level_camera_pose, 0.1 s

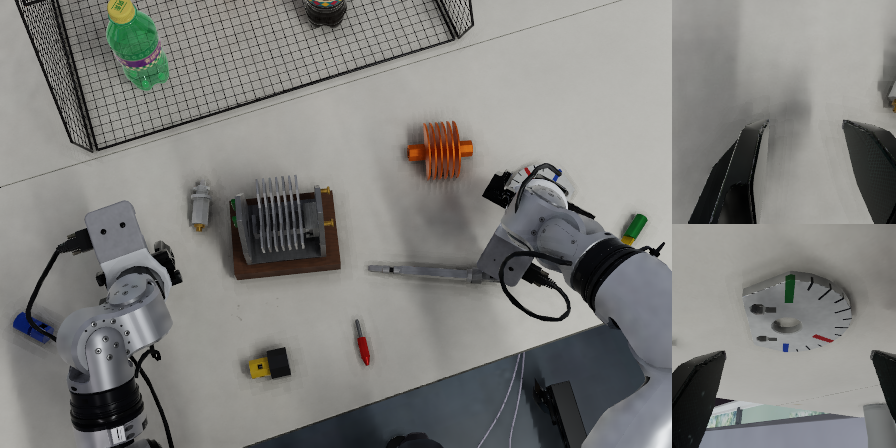R 238 871 320, 27 86 43, -85 0 52, 81. L -224 873 251, -21 80 57, 93 -1 36, 41. Camera 917, 0 95 31, 100 0 0
R560718330527586543415500552081 L444718313479580557593499536041

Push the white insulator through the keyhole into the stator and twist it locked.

R559718330526586543414500552082 L448717317485578561596498527041
